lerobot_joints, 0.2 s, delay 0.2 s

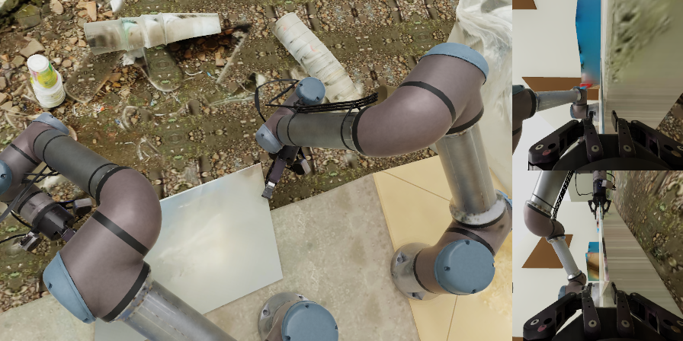R joints -60 -140 -100 -122 162 89, 319 131 174, -75 66 2, -2 0 -100, 41. L joints 125 -21 54 -33 -88 90, 297 569 177, -83 -55 0, -1 0 -100, 40. Camera 160 386 1232, 21 -23 -95, -33 -93 15
{"right_j1.pos": -60.4, "right_j2.pos": -139.9, "right_j3.pos": -99.8, "right_j4.pos": -122.2, "right_j5.pos": 162.0, "right_j6.pos": 89.3, "right_grip.pos": 46, "left_j1.pos": 124.7, "left_j2.pos": -20.8, "left_j3.pos": 53.7, "left_j4.pos": -32.9, "left_j5.pos": -88.2, "left_j6.pos": 90.3, "left_grip.pos": 46}

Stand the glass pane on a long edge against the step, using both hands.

{"right_j1.pos": -59.8, "right_j2.pos": -140.2, "right_j3.pos": -99.1, "right_j4.pos": -122.5, "right_j5.pos": 162.5, "right_j6.pos": 89.2, "right_grip.pos": 46, "left_j1.pos": 124.2, "left_j2.pos": -21.7, "left_j3.pos": 55.4, "left_j4.pos": -34.0, "left_j5.pos": -88.5, "left_j6.pos": 90.3, "left_grip.pos": 46}
